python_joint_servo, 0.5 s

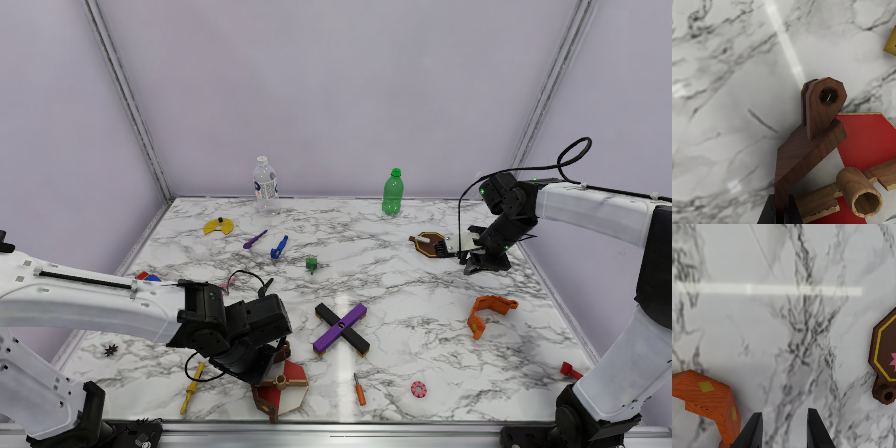R joints 10 95 71 -53 -11 -81, 334 -308 110, 18 23 -96, 98 2 19, 22. L joints -70 87 49 -41 -10 -46, 126 147 47, 24 -10 -97, -39 -92 0, 7. Camera -174 1 659, 77 -1 -64, 0 -100 1
right.servo_j([0.175, 1.661, 1.238, -0.929, -0.195, -1.421])
right.gripper.move(0.022)
left.servo_j([-1.218, 1.518, 0.849, -0.717, -0.175, -0.800])
left.gripper.move(0.007)

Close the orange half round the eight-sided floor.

right.servo_j([-0.031, 1.744, 1.359, -1.246, -0.257, -1.854])
right.gripper.move(0.023)
left.gripper.move(0.000)
